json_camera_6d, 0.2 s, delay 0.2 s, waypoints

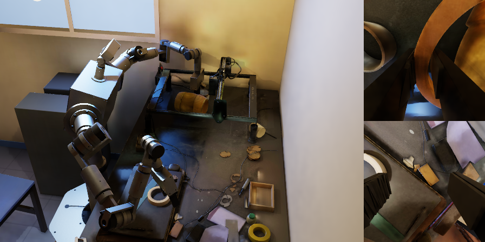R -45 311 1496, 26 79 55, 49 38 -78, 72. L 95 -161 2332, 1 82 57, -34 54 -77, 17. Camera 1265, 0 -83 -56
{"right": {"position": [-0.045, 0.311, 1.496], "rotation": [0.829, -0.478, 0.289, 0.492, 0.379, -0.784], "gripper": 0.072}, "left": {"position": [0.095, -0.161, 2.332], "rotation": [0.940, 0.192, -0.284, -0.342, 0.539, -0.769], "gripper": 0.017}}

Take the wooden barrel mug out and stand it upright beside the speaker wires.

{"right": {"position": [-0.045, 0.309, 1.496], "rotation": [0.829, -0.478, 0.290, 0.493, 0.381, -0.782], "gripper": 0.072}, "left": {"position": [0.084, -0.163, 2.330], "rotation": [0.939, 0.182, -0.291, -0.343, 0.533, -0.774], "gripper": 0.000}}
